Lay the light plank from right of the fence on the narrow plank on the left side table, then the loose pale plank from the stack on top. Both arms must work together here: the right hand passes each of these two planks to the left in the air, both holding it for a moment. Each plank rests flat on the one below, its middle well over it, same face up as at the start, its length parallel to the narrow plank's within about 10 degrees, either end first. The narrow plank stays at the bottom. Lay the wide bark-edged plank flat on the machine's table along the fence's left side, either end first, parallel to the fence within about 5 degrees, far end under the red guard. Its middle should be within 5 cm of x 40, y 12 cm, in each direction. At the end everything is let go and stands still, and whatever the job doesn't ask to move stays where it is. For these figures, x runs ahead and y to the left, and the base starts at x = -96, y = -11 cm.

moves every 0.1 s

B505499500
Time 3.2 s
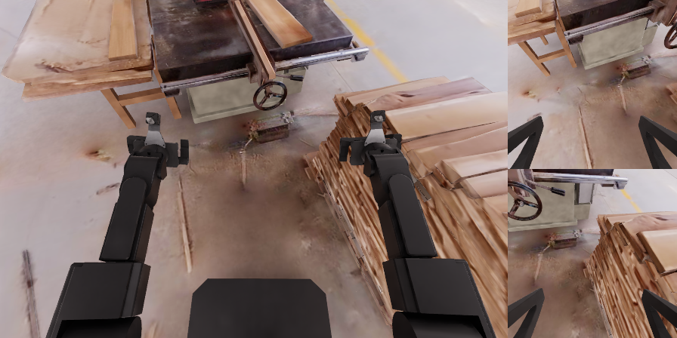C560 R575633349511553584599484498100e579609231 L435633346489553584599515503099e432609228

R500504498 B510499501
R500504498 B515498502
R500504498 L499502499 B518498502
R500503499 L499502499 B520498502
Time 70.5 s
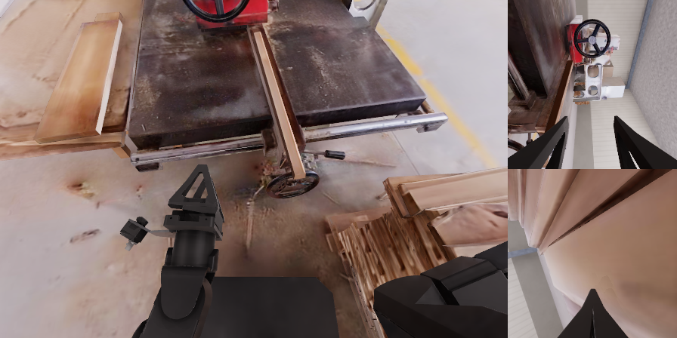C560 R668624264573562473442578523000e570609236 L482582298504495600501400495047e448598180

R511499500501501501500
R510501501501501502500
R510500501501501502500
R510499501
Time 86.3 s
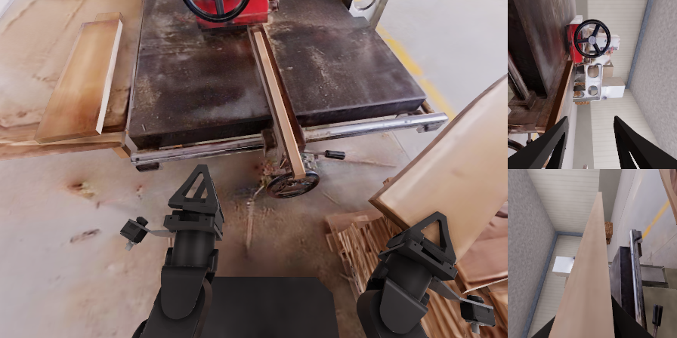C560 R577591282565494576509600501021e576592173 L482582298504495600501400495047e448598180

R471485522503487502490
R469484523504487503490
R468484523504487503490
R469484522504488503490
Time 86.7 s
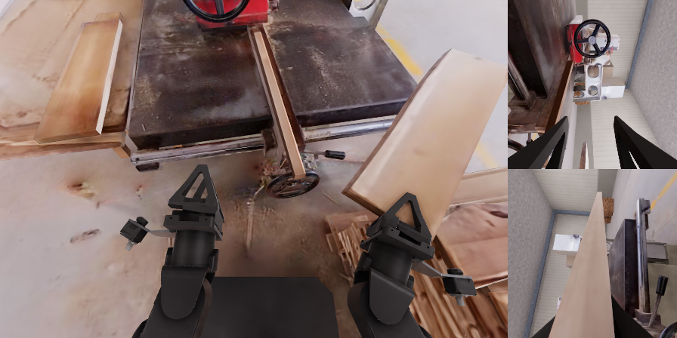C560 R567589289552495586508600501021e578595178 L482582298504495600501400495047e448598180

R467483521505487503490
R464484521504486503490
R465484521504487503490
R463485521504487503490
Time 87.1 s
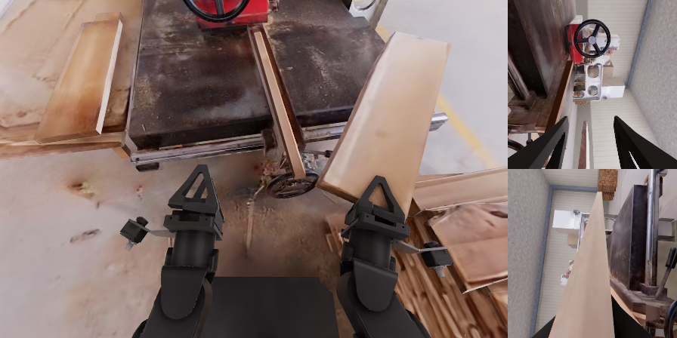C560 R555587296535496594507600502021e579599185 L482582298504495600501400495047e448598180

R462485521504487503490
R461486521504487504490
R460487520504487504490
R458490520503487504490
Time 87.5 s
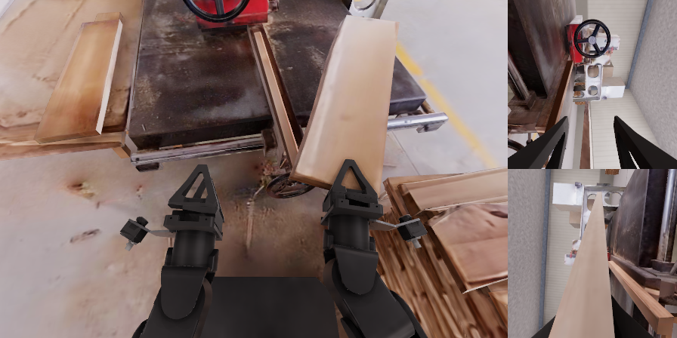C560 R543584303518494598507600504021e578603194 L482582298504495600501400495047e448598180

R457493520502487504490
R469494514502491504490
R468492514502491505490
R462492516502489505490
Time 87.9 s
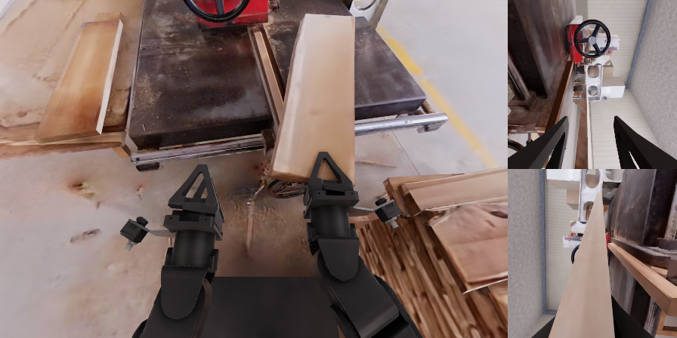C560 R531585308503496600507600504021e578605202 L482582298504495600501400495047e448598180

R455490520502488505490
R462488514502490506490
R463489513502491506490
R460489516502489505490
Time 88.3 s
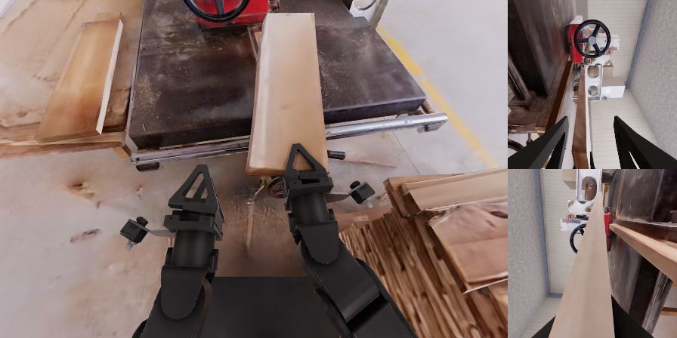C560 R521585312491497600506600504021e576607209 L482582298504495600501400495047e448598180

R456488520502487505490
R461485513503489505490
R467485510503492506490
R470486510503493506490
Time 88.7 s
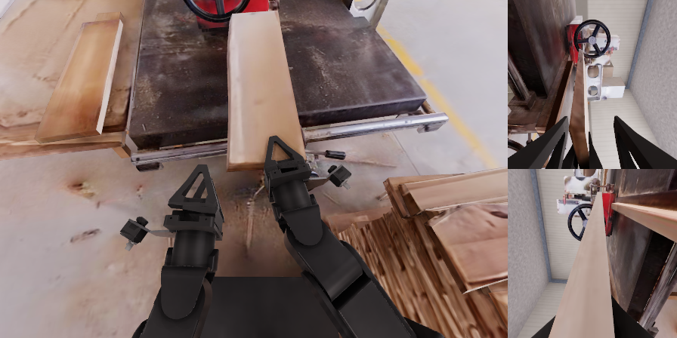C560 R510586317478498598505600503021e573609218 L482582298504495600501400495047e448598180

R470486512503493505490
R471484509503493506490
R472483506503493506490
R475483505502494506490e490502521
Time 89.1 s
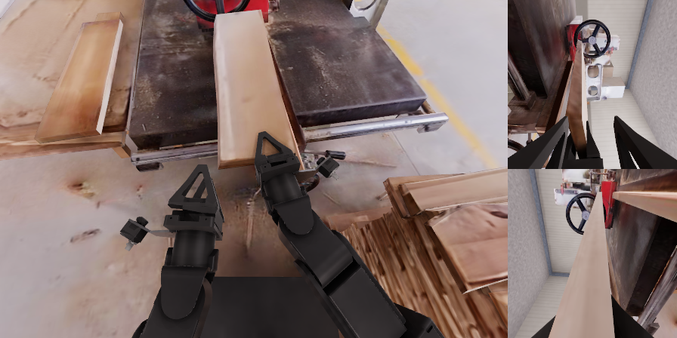C560 R506586320473498596505600504021e572609222 L482582298504495600501400495047e448598180

R477483506502495506490
R478482506504496505490
R480483505504496505490
R478483504503495505490
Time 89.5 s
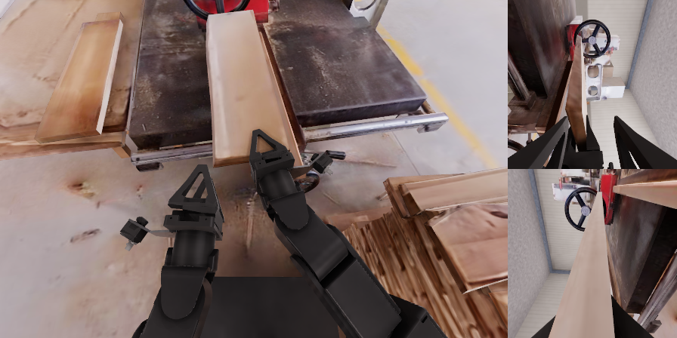C560 R503587321470498595505600503021e572609226 L482582298504495600501400495047e448598180

R479483504503495505490
R481482503503496506490
R484481502503497506490
R485481501503498506490
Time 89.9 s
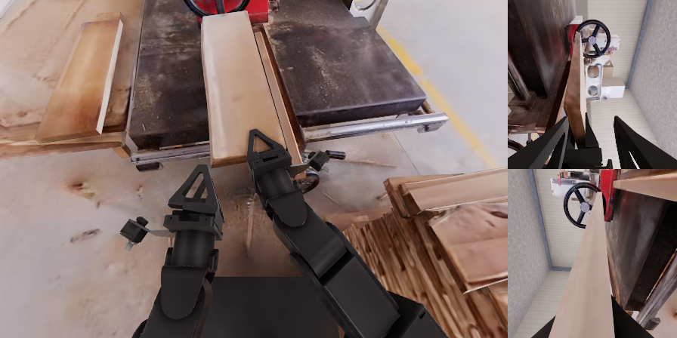C560 R502587322468499595505600503021e572609227 L482582298504495600501400495047e448598180

R485481501503498506490
R484481502503498506490
R487484501503498505490
R494491501502499502490
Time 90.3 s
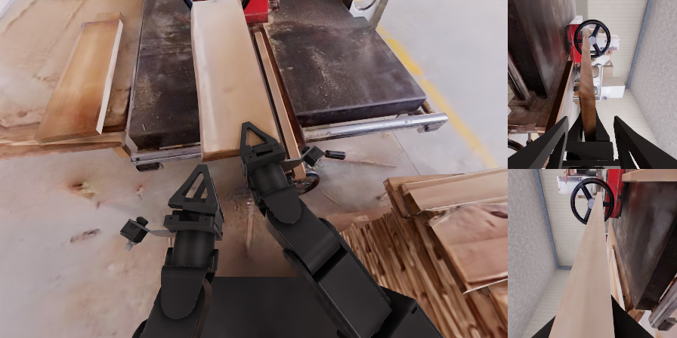C560 R498582322466494594500600506021e569610229 L482582298504495600501400495047e448598180

hold
hold
hold
hold
